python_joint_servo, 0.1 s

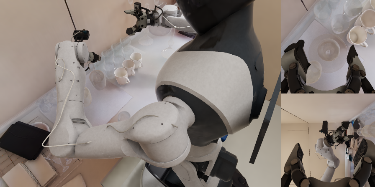R joints -54 -22 63 -107 71 9 27, 503 -189 371, 61 79 0, 0 0 -100, 107. L joints 23 -61 -42 -91 28 -5 -66, 550 38 257, 45 -54 -71, -77 -64 0, 78. Camera -59 395 815, 38 -48 -79, -79 -62 0
right.servo_j([-0.937, -0.391, 1.107, -1.868, 1.239, 0.157, 0.466])
right.gripper.move(0.107)
left.servo_j([0.406, -1.068, -0.735, -1.589, 0.483, -0.082, -1.154])
left.gripper.move(0.078)

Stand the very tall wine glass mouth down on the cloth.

left.servo_j([0.417, -1.068, -0.731, -1.586, 0.490, -0.086, -1.144])
left.gripper.move(0.053)
